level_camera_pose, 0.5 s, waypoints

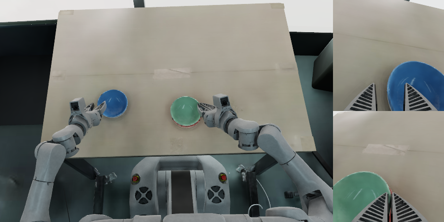R 122 1170 504, -39 69 61, 92 21 34, 4. L -323 1196 524, 11 69 71, 98 -21 5, 48. Camera 1252, -2 92 38, 100 2 0
R530793376461569561592521534004 L419799381511569571598479505048

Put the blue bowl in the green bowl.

R530793376461569561591521535040 L419799381511569571598479505000
